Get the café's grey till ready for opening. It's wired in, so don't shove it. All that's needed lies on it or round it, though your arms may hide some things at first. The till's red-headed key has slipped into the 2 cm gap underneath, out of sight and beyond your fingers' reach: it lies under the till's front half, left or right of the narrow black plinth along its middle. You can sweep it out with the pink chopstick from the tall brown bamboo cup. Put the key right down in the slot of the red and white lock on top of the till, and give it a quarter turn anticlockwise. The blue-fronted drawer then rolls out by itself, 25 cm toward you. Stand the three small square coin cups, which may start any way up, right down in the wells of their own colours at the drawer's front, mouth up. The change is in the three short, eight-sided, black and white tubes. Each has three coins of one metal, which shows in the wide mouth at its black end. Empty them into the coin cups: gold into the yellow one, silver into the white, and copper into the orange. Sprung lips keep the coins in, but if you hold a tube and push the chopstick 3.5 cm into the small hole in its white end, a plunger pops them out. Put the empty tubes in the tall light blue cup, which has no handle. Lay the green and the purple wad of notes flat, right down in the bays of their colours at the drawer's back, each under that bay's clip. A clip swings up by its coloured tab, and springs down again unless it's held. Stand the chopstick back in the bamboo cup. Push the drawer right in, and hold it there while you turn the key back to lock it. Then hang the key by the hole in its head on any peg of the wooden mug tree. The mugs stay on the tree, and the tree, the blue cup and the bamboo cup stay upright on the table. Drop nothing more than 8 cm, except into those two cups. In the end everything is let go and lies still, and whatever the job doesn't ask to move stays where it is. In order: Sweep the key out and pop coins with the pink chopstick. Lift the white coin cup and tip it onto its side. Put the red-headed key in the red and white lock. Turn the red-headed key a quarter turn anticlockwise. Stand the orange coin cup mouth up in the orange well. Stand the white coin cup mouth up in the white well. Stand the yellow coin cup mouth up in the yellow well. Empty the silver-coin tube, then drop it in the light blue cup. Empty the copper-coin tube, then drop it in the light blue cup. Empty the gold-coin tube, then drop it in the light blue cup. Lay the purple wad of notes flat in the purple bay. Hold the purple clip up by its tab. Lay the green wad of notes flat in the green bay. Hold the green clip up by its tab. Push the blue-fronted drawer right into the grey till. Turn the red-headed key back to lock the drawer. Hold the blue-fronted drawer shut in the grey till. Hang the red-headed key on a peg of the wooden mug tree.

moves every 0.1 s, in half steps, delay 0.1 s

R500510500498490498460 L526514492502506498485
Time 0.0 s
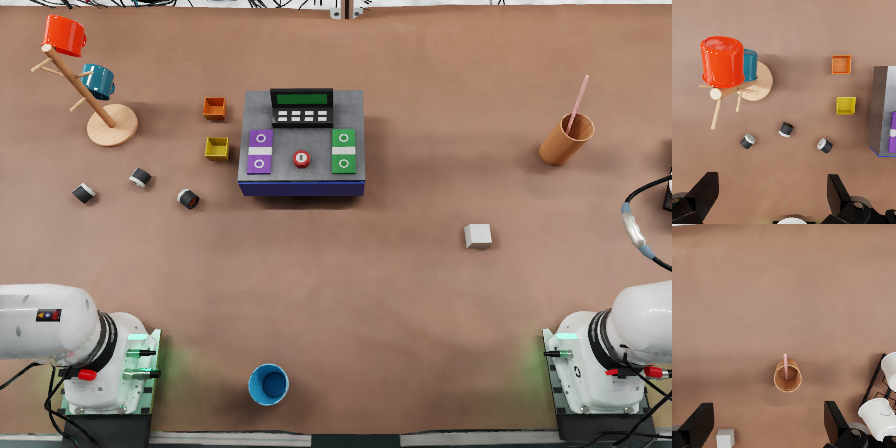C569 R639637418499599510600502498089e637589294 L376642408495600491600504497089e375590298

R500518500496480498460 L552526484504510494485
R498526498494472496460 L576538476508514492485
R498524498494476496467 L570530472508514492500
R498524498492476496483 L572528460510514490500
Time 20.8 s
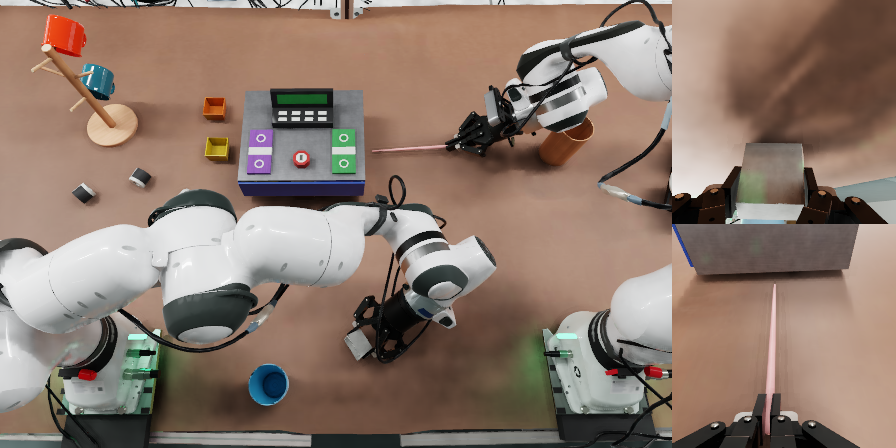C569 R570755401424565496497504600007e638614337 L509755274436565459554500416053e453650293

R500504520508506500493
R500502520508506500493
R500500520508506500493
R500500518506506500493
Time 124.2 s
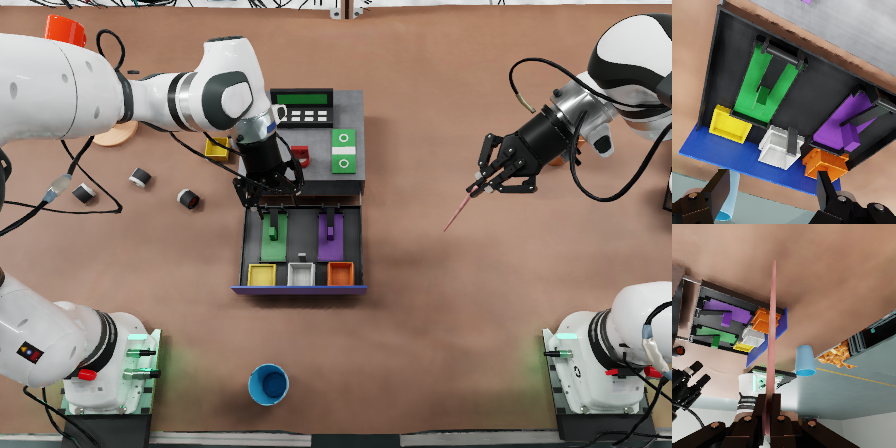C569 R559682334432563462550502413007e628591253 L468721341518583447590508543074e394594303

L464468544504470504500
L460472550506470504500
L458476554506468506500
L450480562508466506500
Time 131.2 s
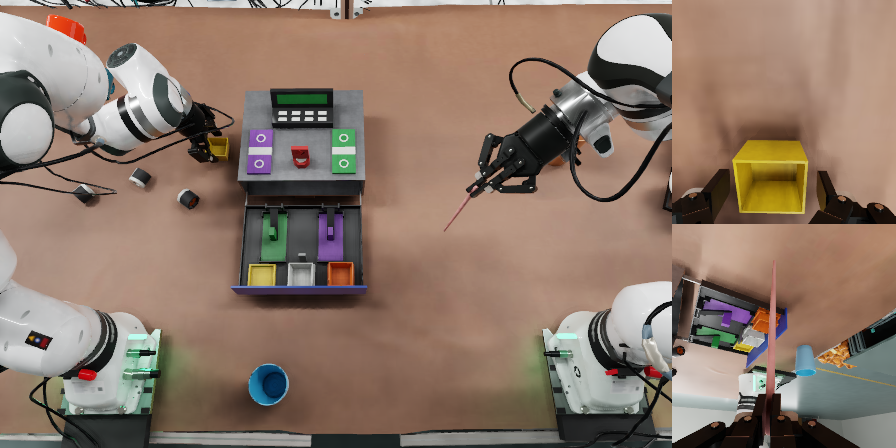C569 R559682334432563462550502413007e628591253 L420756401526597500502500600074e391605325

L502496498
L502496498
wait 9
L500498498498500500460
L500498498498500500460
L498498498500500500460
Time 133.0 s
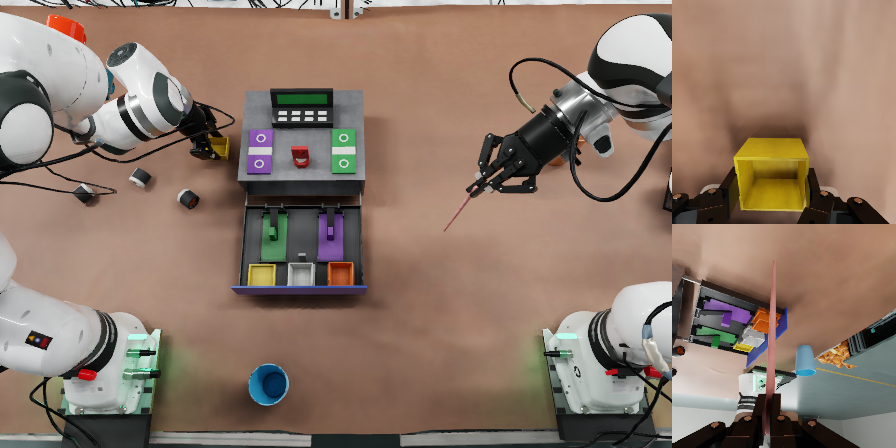C569 R559682334432563462550502413007e628591253 L421756401526597500502500600055e391605325

L496500498
L496500498
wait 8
L506458496500506500490
L510416492500512500490
L522376480500526502490
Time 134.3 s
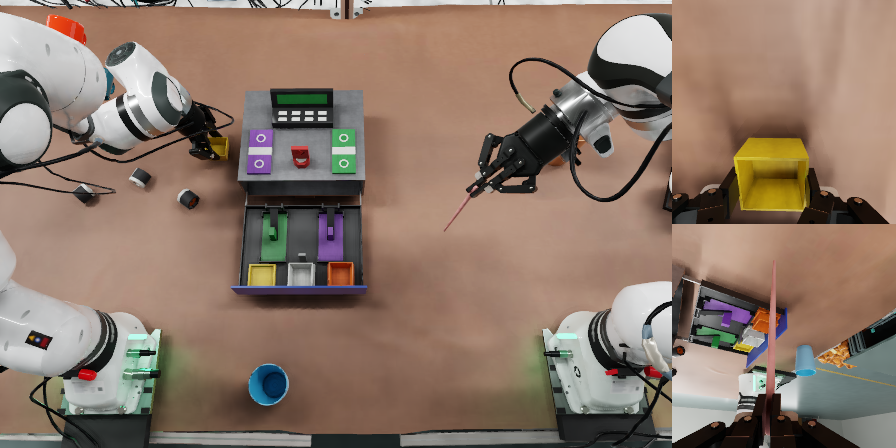C569 R559682334432563462550502413007e628591253 L421754400527596499503500600055e390604323

L528352466502538504490
L538354444502546504490
L544366428502548506490
L544388412502550506490
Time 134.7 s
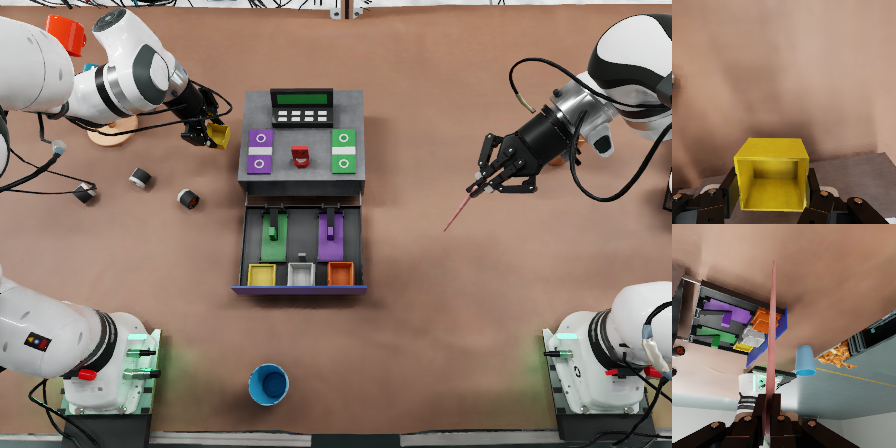C569 R559682334432563462550502413007e628591253 L427733396528596494523500597055e387596311

L546404404502554506490
L540428406502550506490
L536446412504544506490
L532460420504540506490
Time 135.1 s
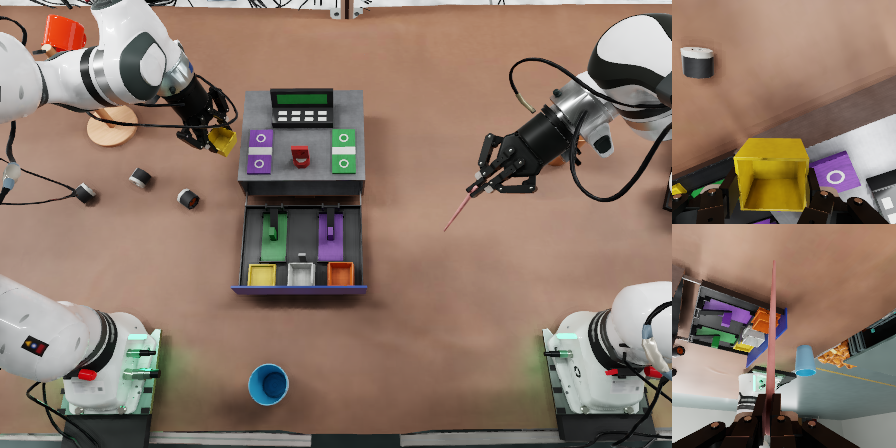C569 R559682334432563462550502413007e628591253 L435718382525596486547500588055e383590297

L530470420504538506490
L530476420504538506490
L530478420504538506490
L520484446506528506490
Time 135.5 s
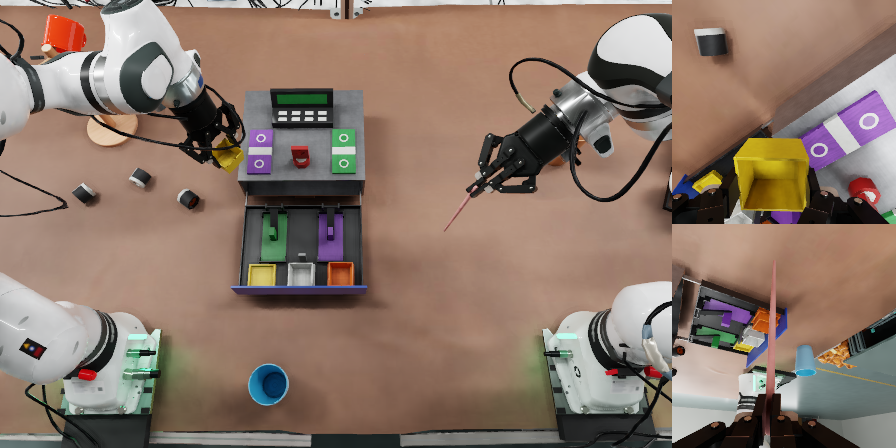C569 R559682334432563462550502413007e628591253 L440713369522596481563500577055e381588288

L518488444506526504490
L518492438506530504490
L524494424506534504490
L518494444506526506490
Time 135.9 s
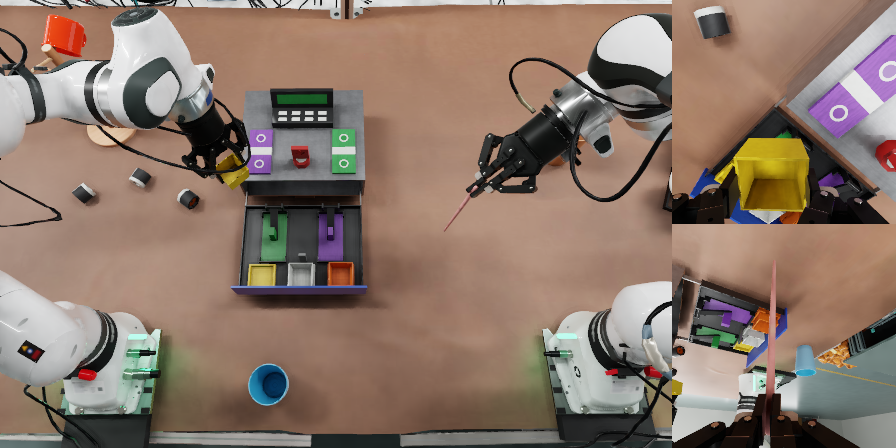C569 R559682334432563462550502413007e628591253 L444711358519596479574500567055e379587283

L520498442506526504490
L520504438506530504490
L522508426506534504490
L518506446506526504490
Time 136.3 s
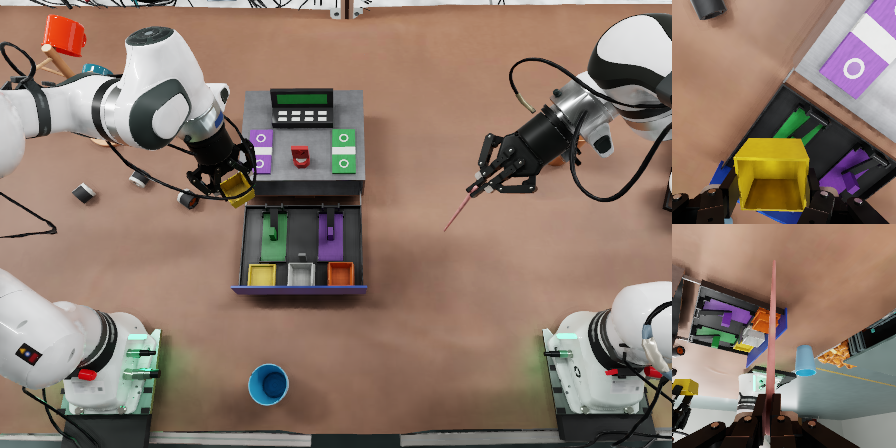C569 R559682334432563462550502413007e628591253 L448712347516596477583500556055e378587279

L518510444506526504490
L518516442506530502490
L522522432506534502490
L524532428506536500490
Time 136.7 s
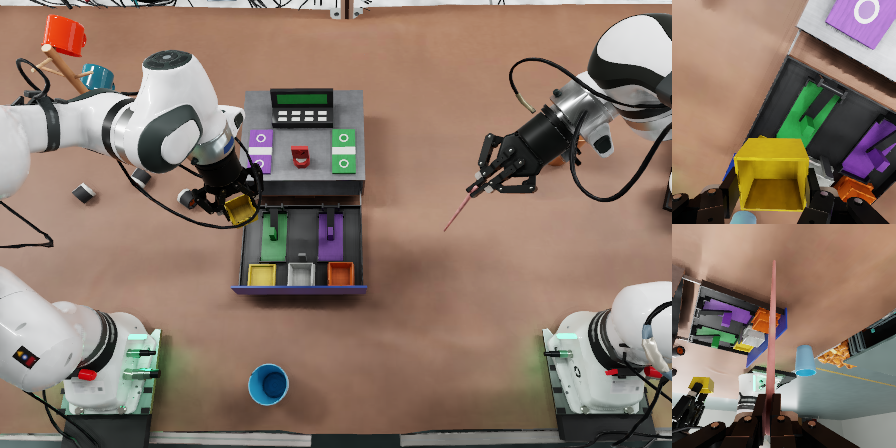C569 R559682334432563462550502413007e628591253 L450715336511596474590501543055e378587276

L526540428506536500490
L526542434508536498490
L524552438506536498490
L524560440506536496490
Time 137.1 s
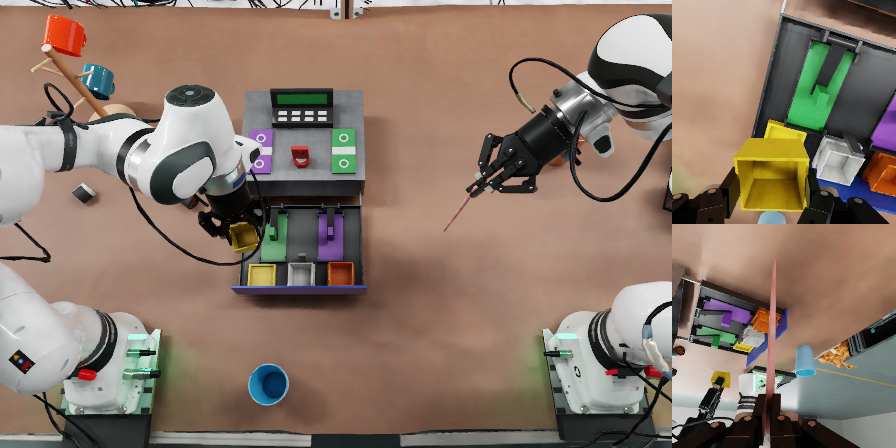C569 R559682334432563462550502413007e628591253 L451721324505596473597502525055e378587275

L524566444504534496490
L526574454502530496490
L528576464500524498490
L530572474500518498490
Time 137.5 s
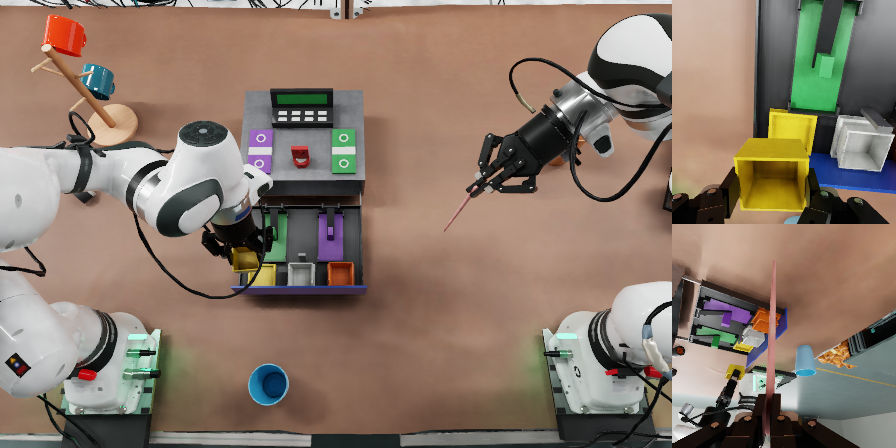C569 R559682334432563462550502413007e628591253 L451729315500597475600501507055e380587275

L530558482500512498490
L532552490500508498490
L530546496
L530542500
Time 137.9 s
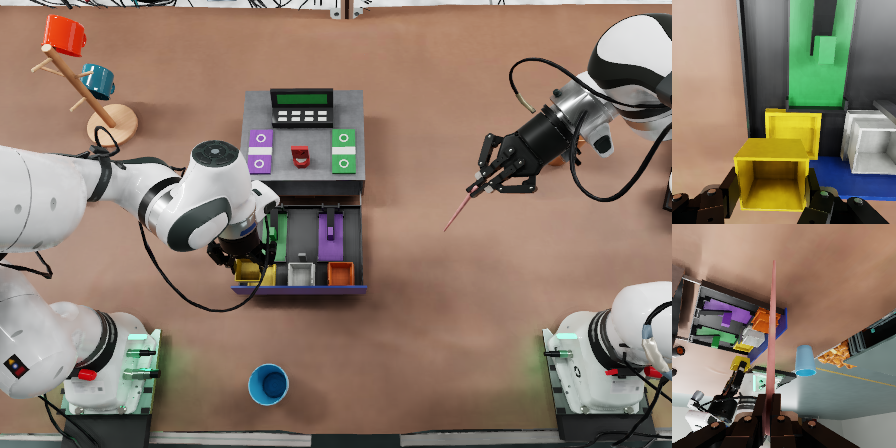C569 R559682334432563462550502413007e628591253 L451736312498597475600502500055e385587280

L530538500
L530536500
L530534500
L530532498
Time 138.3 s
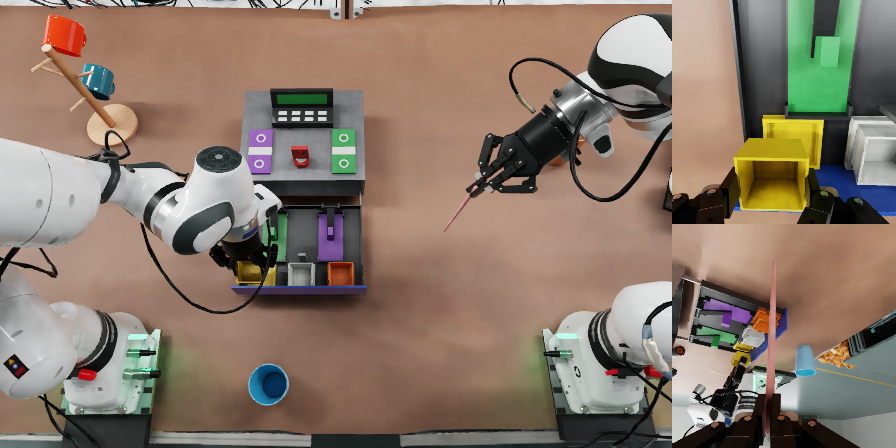C569 R559682334432563462550502413007e628591253 L451740312498597475600502499055e388588283

L530532498
L530526498
L530522498
L530516498
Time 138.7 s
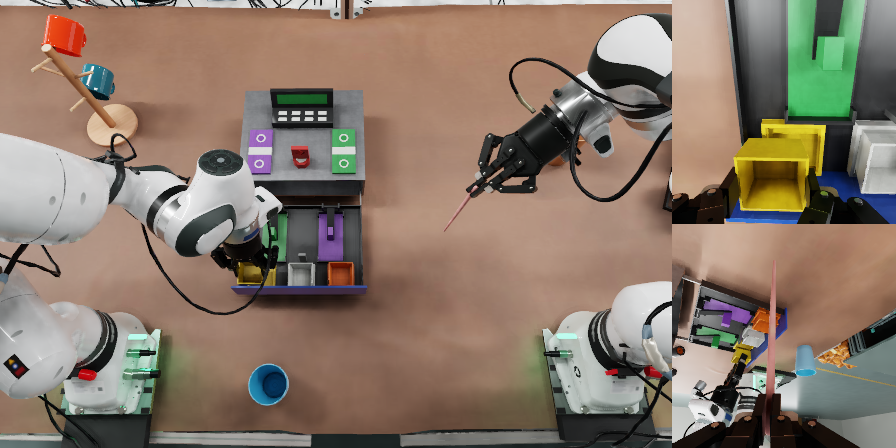C569 R559682334432563462550502413007e628591253 L451743312498597475600502499055e390589285

L532514500
L532512500
L532512500
L528512498
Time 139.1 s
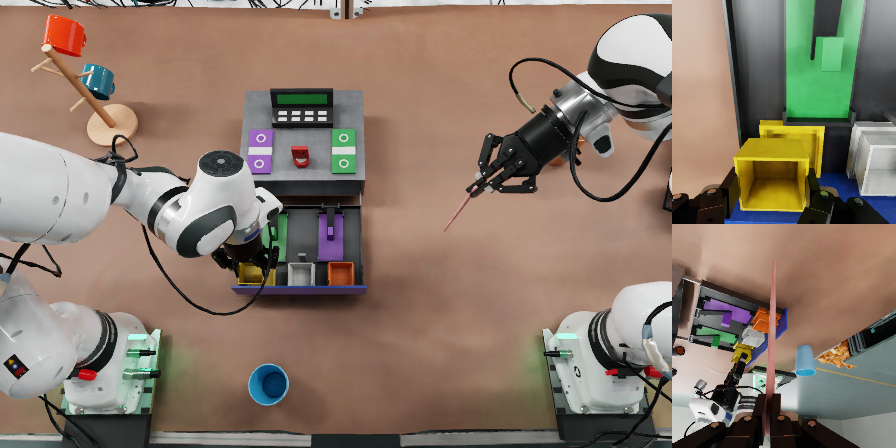C569 R559682334432563462550502413007e628591253 L452743312498597475600502499055e391589285

L522510500
L512506500
L506502502
hold
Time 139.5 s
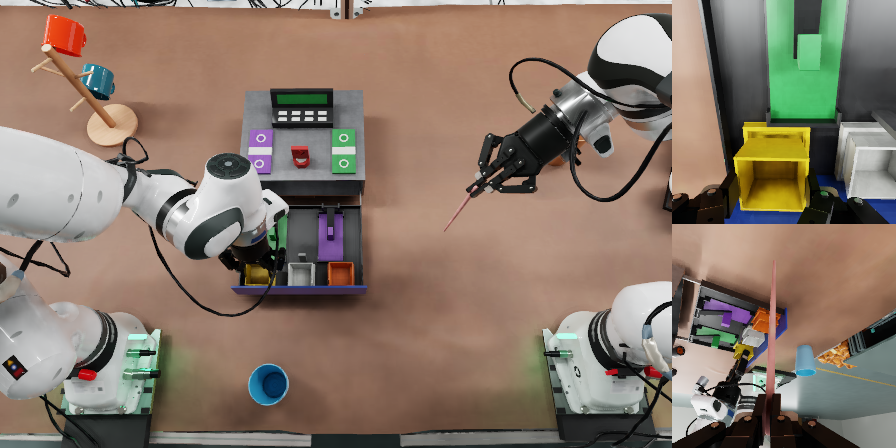C569 R559682334432563462550502413007e628591253 L455745312499597475600501499055e393590287

L498496502
L496496502
L496496500
L496496500
L496496500
L496496502
L496496502
L496496502
L496496500
L496496500
L496496500
L496496500
L496496500
L494496500
L494496500
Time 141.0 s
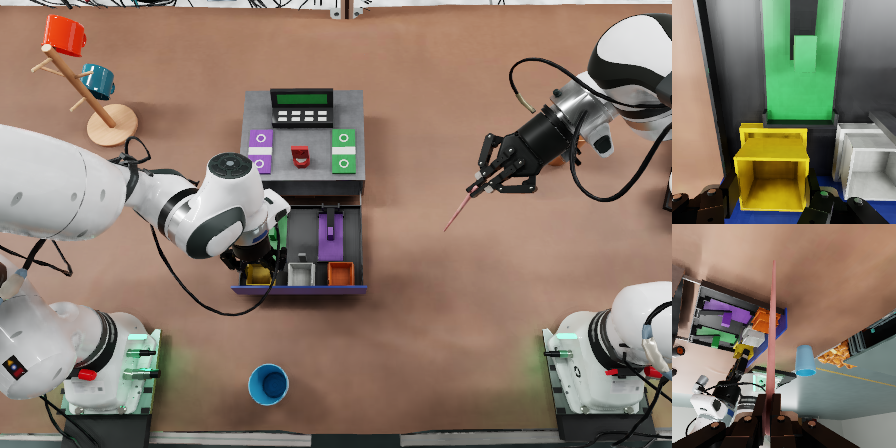C569 R559682334432563462550502413007e628591253 L455745312499597475600501499055e394590288

L494498500
hold
hold
hold
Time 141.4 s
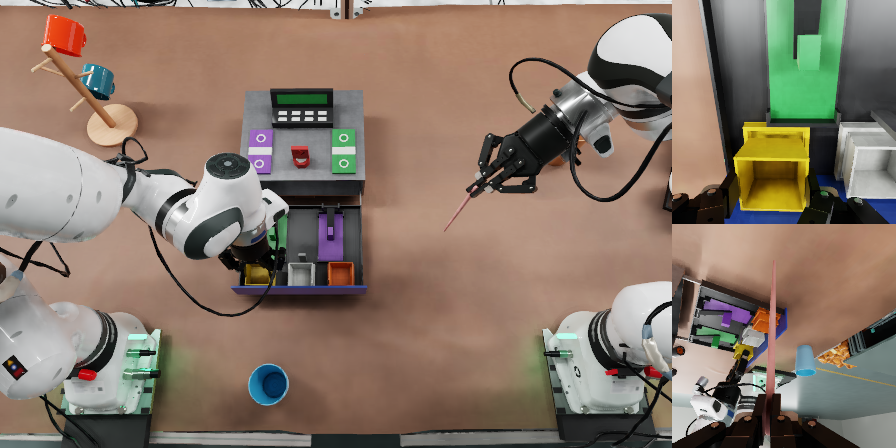C569 R559682334432563462550502413007e628591253 L455745312499597475600501499055e393589287

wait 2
L502506502
L502512502
L502514502
L502520504
L504524504
L504526504
L506524504
L506524502
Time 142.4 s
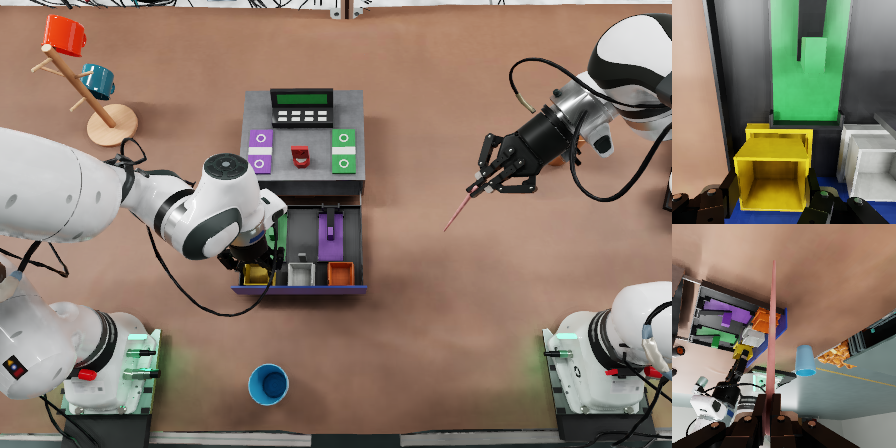C569 R559682334432563462550502413007e628591253 L454745312499597476600501500055e393589287

L508522502
L508522502
L508522502
L506520502
L508516502
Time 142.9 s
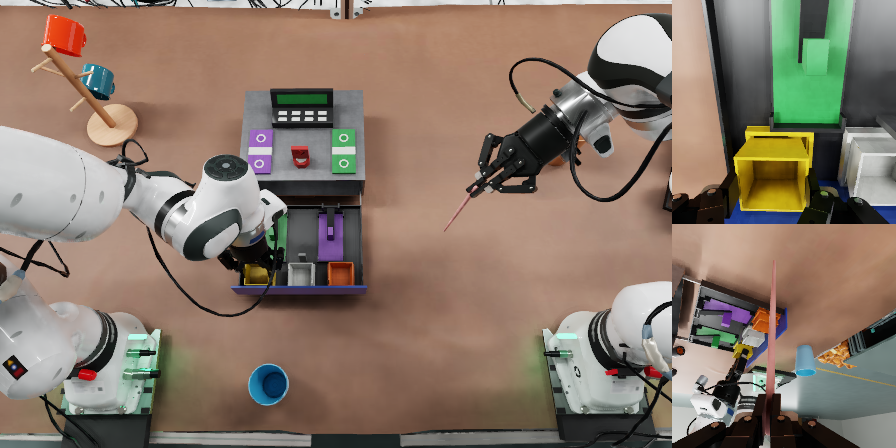C569 R559682334432563462550502413007e628591253 L454746313499597476600501500056e394590288

L506514500
L504512498
L502508498
hold
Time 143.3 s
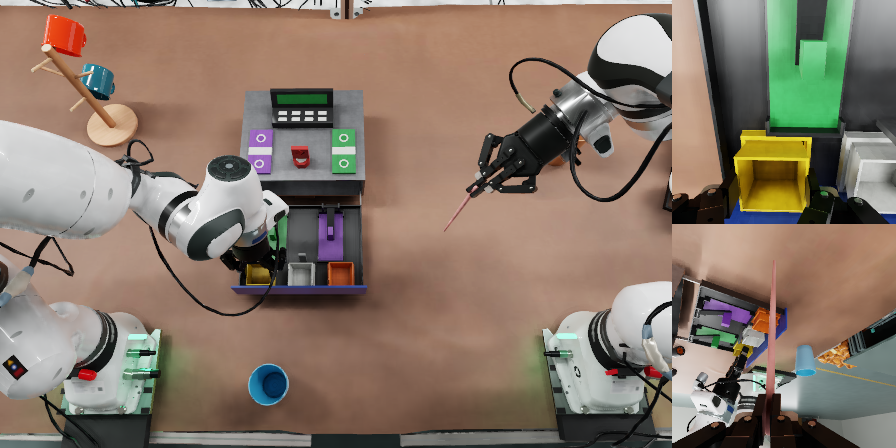C569 R559682334432563462550502413007e628591253 L455748313499597475600501500056e395590290

hold
L500496500
L500496500
L500496500
L500496500
L500496500
L500496500
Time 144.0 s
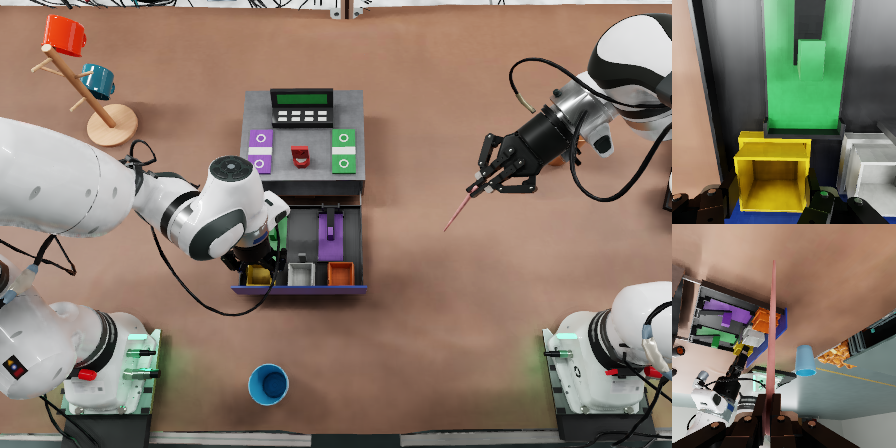C569 R559682334432563462550502413007e628591253 L455749313499597475600501499056e396591290

L500496500
L500496500
L500496500
L500496500
L500496500
L500496500
L500496500
L500496500500500498514
L500496500500500498510
L500496500500500498510
L500496500
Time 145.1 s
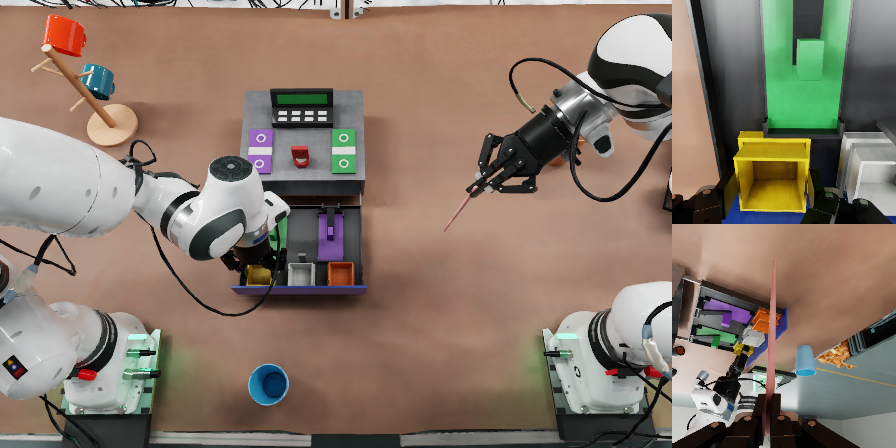C569 R559682334432563462550502413007e628591253 L455749312499597475600501499064e396591290

L500496500
L498496500
L498496500
hold
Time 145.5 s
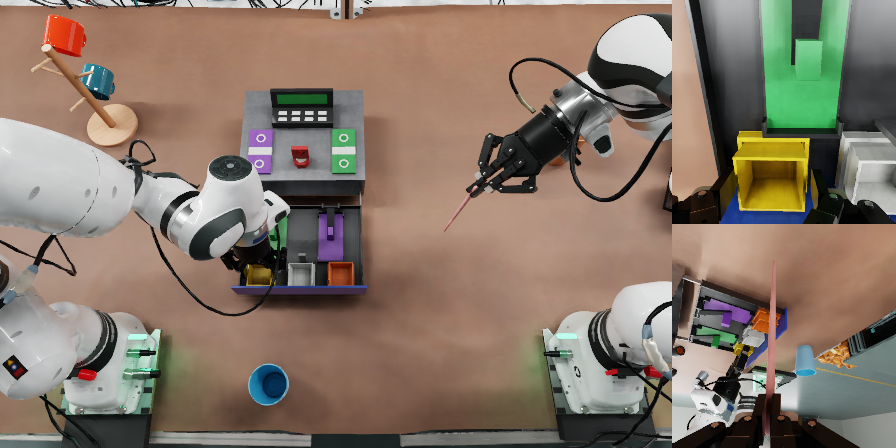C569 R559682334432563462550502413007e628591253 L455748313500597475600500499066e396591290

hold
L496500498
L496500498
L490468514498502502500
L484436532498506502500
